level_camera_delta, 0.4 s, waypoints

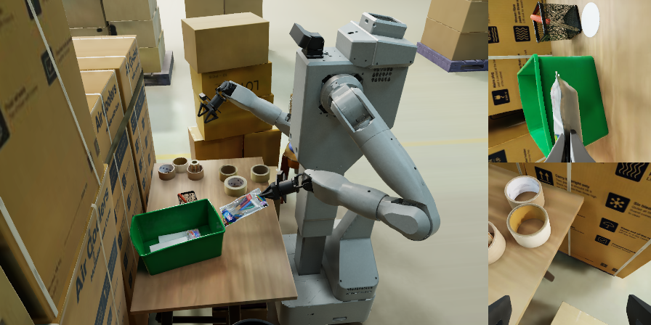R -226 940 1805, -66 65 -39, -51 0 86, 79. L 74 980 1193, -89 44 10, 44 90 -4, 4. Camera 1161, 0 56 83, 100 0 0

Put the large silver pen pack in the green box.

R500500500500500501501 L472445490500499493496
